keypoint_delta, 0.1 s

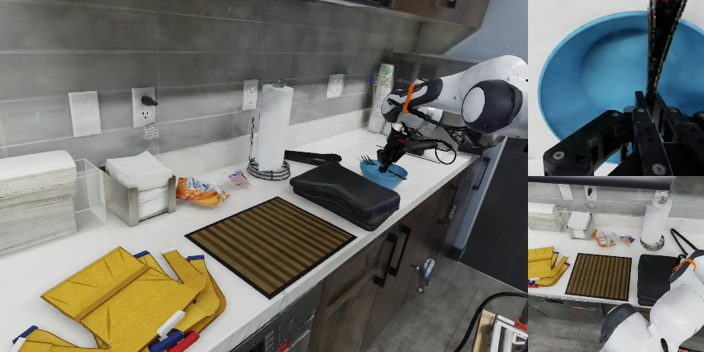R 492 467 1221, -11 97 20, -87 0 -50, 11. Camera 538, 4 41 91, 99 -11 0

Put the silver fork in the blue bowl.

R494486518486498500504498510
